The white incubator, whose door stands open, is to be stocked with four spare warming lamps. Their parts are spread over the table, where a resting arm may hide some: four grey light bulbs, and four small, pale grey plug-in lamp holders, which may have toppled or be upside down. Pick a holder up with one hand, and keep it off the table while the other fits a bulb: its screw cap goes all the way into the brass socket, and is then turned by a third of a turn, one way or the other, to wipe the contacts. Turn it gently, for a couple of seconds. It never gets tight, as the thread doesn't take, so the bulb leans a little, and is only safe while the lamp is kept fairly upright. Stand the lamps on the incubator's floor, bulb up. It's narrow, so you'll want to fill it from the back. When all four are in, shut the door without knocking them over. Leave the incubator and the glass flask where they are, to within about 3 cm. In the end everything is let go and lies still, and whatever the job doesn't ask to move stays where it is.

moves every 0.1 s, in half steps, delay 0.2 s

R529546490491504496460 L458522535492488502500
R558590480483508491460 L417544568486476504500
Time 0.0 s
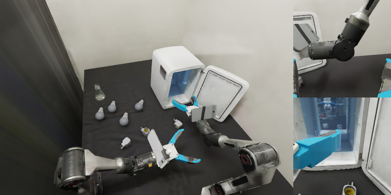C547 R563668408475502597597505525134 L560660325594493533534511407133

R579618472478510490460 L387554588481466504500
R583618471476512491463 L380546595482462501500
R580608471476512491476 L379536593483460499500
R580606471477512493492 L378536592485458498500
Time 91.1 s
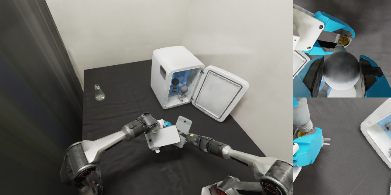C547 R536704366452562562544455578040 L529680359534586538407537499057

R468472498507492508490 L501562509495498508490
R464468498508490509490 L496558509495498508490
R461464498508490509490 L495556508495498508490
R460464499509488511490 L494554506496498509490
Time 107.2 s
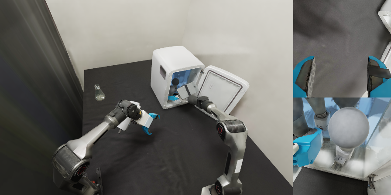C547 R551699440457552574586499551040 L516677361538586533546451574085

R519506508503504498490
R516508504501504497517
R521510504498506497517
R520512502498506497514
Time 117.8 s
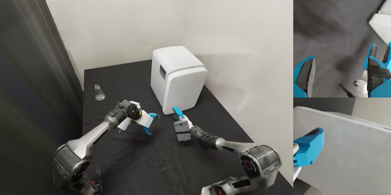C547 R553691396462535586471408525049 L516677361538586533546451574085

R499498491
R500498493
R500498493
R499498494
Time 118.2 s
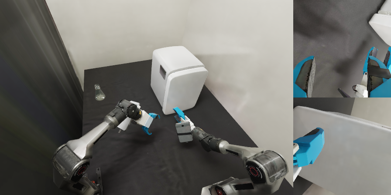C547 R554689394462535586472407525050 L516677361538586533546451574085

R498500497
hold
hold
hold
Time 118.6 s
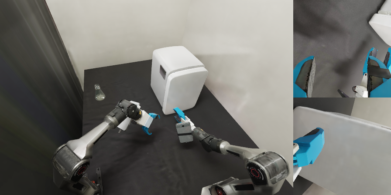C547 R554689394462535585472407525050 L516677361538586533546451574085

hold
hold
hold
hold
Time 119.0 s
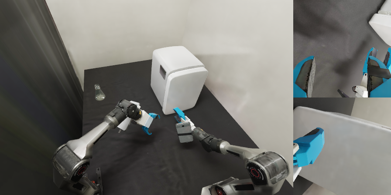C547 R554689394462535585472407525050 L516677361538586533546451574085

hold
hold
hold
hold
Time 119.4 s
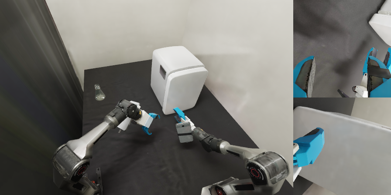C547 R554689394462535585472407525050 L516677361538586533546451574085

hold
hold
hold
hold
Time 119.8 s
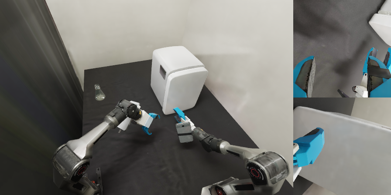C547 R554689394462535585472407525050 L516677361538586533546451574085

done
